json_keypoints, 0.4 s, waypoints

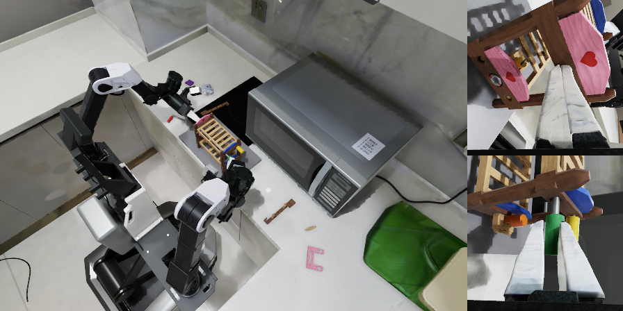R 367 -134 137, 57 76 -32, 49 0 87, 16. L 397 89 135, 17 -95 -27, -45 -32 83, 0. Camera 37 -514 989, 35 39 -85, 74 -67 0
{"right": {"points": [299.1, -225.3, 175.4, 358.4, -134.2, 121.4, 376.1, -134.4, 152.5]}, "left": {"points": [376.0, 202.6, 167.7, 392.3, 85.8, 143.1, 401.2, 92.3, 126.4]}}

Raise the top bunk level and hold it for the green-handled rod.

{"right": {"points": [299.2, -212.0, 174.4, 362.5, -121.0, 127.5, 372.3, -121.0, 144.9]}, "left": {"points": [376.3, 202.9, 167.7, 392.6, 86.1, 143.1, 401.5, 92.6, 126.4]}}
